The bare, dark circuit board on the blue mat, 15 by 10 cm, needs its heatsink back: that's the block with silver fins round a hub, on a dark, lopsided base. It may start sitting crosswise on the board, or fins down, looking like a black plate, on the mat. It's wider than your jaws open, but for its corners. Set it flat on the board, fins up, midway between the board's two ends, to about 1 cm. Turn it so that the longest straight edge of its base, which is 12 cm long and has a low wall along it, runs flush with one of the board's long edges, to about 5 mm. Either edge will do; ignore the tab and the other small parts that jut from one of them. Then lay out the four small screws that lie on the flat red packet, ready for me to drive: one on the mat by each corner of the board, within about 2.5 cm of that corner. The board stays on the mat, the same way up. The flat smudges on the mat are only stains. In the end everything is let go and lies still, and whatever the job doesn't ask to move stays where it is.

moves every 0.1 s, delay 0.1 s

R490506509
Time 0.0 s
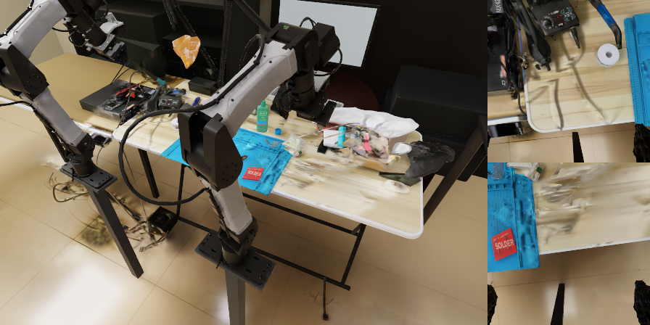C542 R538605405525589539586498449094 L388603496525587542585501447094

R481513518499500501500
R466522533497500502500
R459524541497503501500
R456527547495506501500
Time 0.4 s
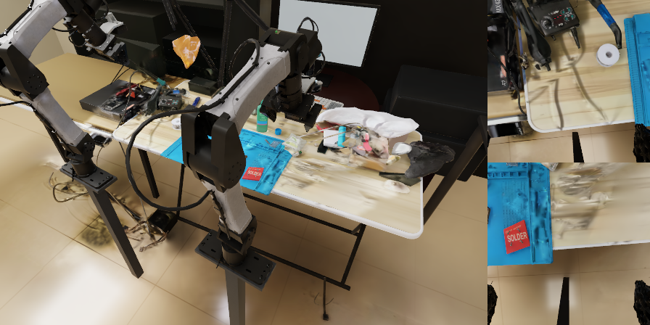C542 R526612414518591537590500456094 L388603496525587542585501447094

R459531549493509502500
R462534551492511503500
R461534550492511503500
R460529550494510502500
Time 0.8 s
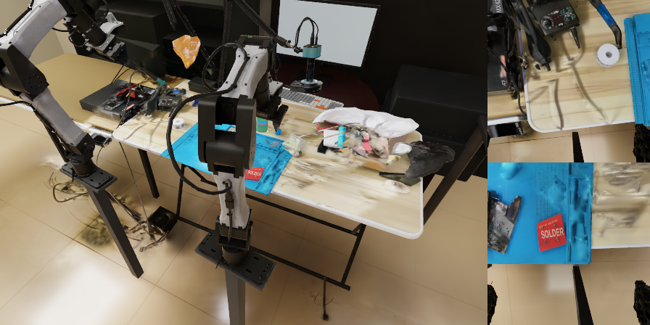C542 R509626429513596524590498457094 L388603496525587542585501447094

R459523552497509502500
R463518547499508501500
R468515541500507500500
R478510530501507499500
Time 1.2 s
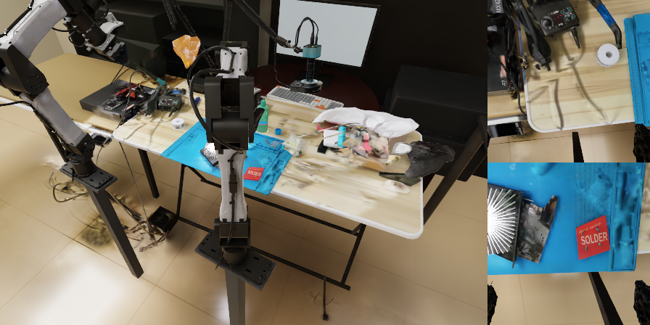C542 R495635443511598517589498455094 L388603496525587542585501447094

R485505522501506499500
R495500513502505498500
R500497508502504498500
R502496505501503498500
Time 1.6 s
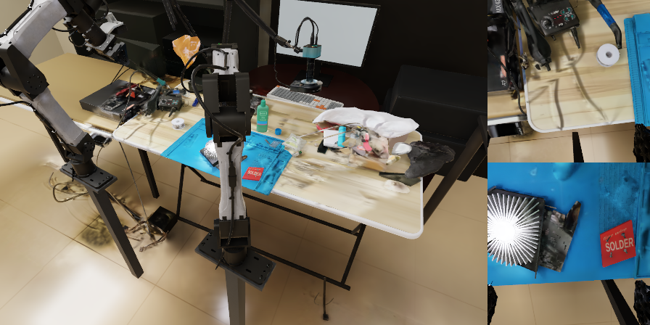C542 R491638448510598517588499452094 L388603496525587542585501447094

R502496504501502498500
R502496504501502497500
R502497503500502497500
R501498502
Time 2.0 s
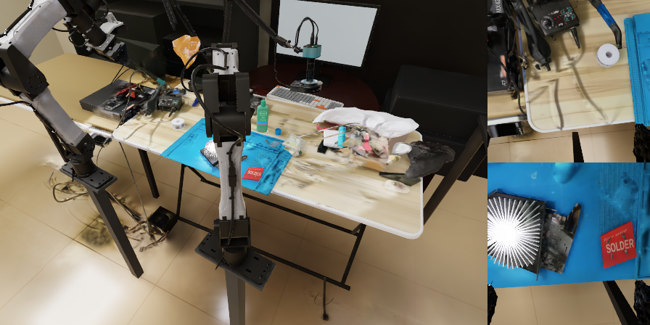C542 R491637449511598518587499451094 L388603496525587542585501447094

hold
R501500498
R501500497
R500500497
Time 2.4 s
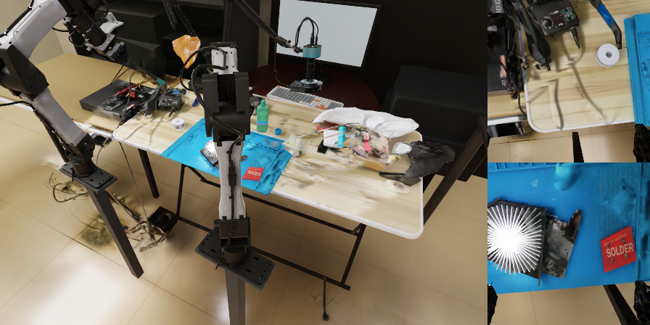C542 R491636450513597519586498450094 L388603496525587542585501447094

R500501496
R500501497
R500500498
hold
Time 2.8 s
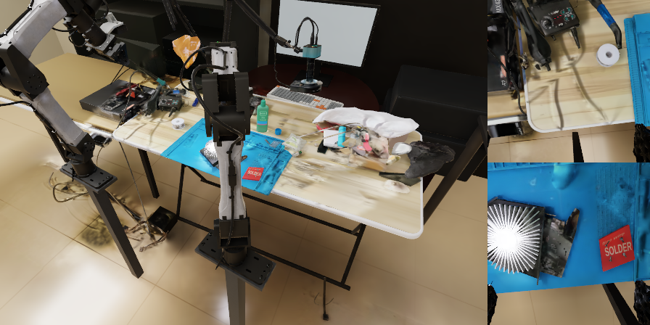C542 R491637449513597518586497450094 L388603496525587542585501447094

hold
hold
hold
R509500490501496501500 L512507494
R519501479501492500500 L524513488
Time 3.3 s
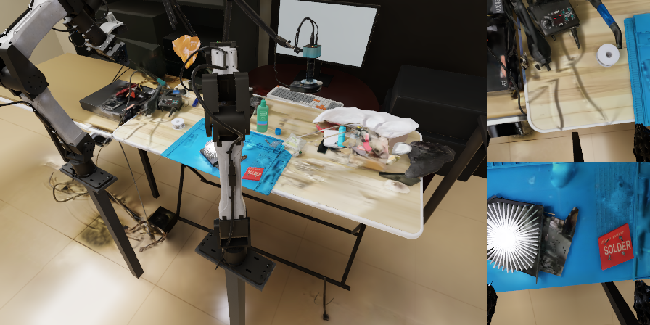C542 R491637449513598517587497450094 L388603496525587542584501446094

R533501461502482500500 L543523479499498499500
R543494453506473501500 L553525475500495497500
R541487457509470502500 L559527474500491495500
R532488466510469502500 L560527477499487494500
